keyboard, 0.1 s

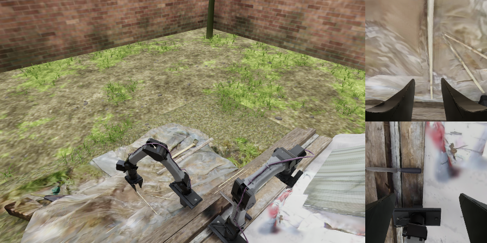R 502 897 638, 34 90 29, 66 0 -75, 87. L -313 1238 821, -3 100 -2, 73 4 68, 37. Camera 1310, 0 62 78, 100 0 0

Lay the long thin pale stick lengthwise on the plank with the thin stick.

L> d1 f6 w1
